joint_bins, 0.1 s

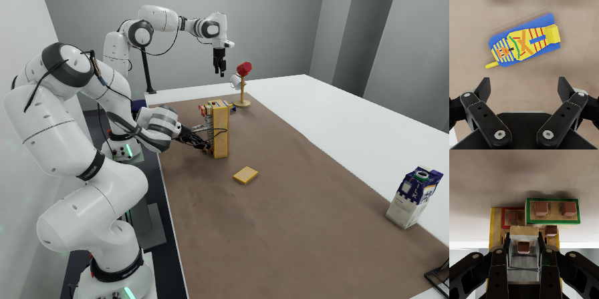R joints -52 -34 108 -133 -62 162 -56, 387 61 55, 80 3 -60, -4 100 0, 31. L joints 7 15 5 -87 -1 102 11, 619 572 239, -1 0 -100, 7 -100 0, 87. Camera 146 -903 647, 28 80 -53, 95 -33 0

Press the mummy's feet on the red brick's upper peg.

128 128 128 128 128 128 128 0 128 128 128 128 128 128 128 252
